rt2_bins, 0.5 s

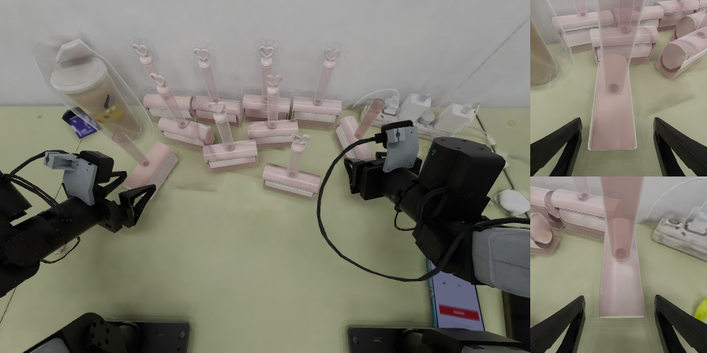R 334 -201 48, 80 20 -57, 23 -97 -1, 70. L 272 267 55, 77 -35 -54, -40 -92 3, 72. Camera 103 1 451, 43 1 -90, 2 -100 -1

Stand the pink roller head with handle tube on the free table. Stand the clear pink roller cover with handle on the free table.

0 133 131 113 128 135 129 76 131 119 115 125 134 123 75
